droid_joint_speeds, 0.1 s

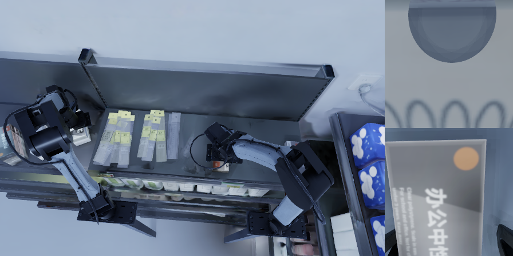R joints 44 99 54 -35 10 43, 249 -109 19, 24 -1 -97, 0 -100 1, 92. L joints 32 120 79 -46 0 5, 330 520 -1, 5 4 -100, 46 -89 -1, 87. Camera -114 1 930, 47 2 -88, 7 -100 1

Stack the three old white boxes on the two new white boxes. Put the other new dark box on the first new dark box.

[0.00, 0.00, 0.00, 0.00, 0.00, 0.00, 0.06, 0.00, 0.01, 0.02, -0.01, 0.00, -0.01, 0.10]
